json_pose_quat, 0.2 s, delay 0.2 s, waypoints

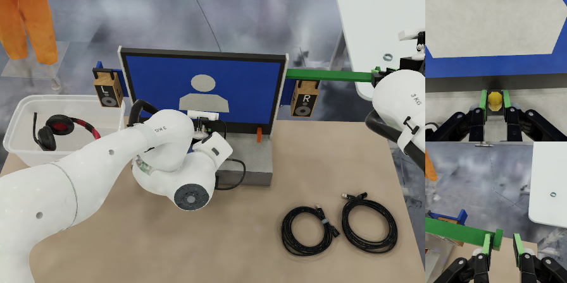R 715 -449 339, 80 17 -58, 21 -98 0, 30. L 673 -8 131, 86 -2 -50, -3 -100 -1, 20. Camera 24 -54 1009, 58 2 -82, 3 -100 0
{"right": {"position": [0.715, -0.449, 0.339], "rotation": [0.048, -0.883, -0.094, -0.457], "gripper": 0.030}, "left": {"position": [0.673, -0.008, 0.131], "rotation": [0.004, 0.867, -0.016, 0.498], "gripper": 0.020}}

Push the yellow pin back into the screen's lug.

{"right": {"position": [0.715, -0.448, 0.339], "rotation": [0.049, -0.883, -0.094, -0.458]}, "left": {"position": [0.672, -0.008, 0.120], "rotation": [0.008, 0.868, -0.010, 0.496], "gripper": 0.000}}
